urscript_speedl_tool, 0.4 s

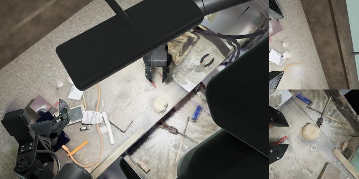R 83 833 273, 6 87 -48, -100 8 2, 41. L -275 659 140, -23 57 79, 96 1 28, 108. Camera 906, 0 96 27, 100 0 0

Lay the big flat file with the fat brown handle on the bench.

speedl(in_tool([0.031, -0.055, 0.030, -0.26, 0.04, 0.70]), a=5) # right
rq_move(155) # right
speedl(in_tool([0.000, 0.000, 0.000, 0.00, 0.00, 0.00]), a=5) # left
rq_move(0) # left
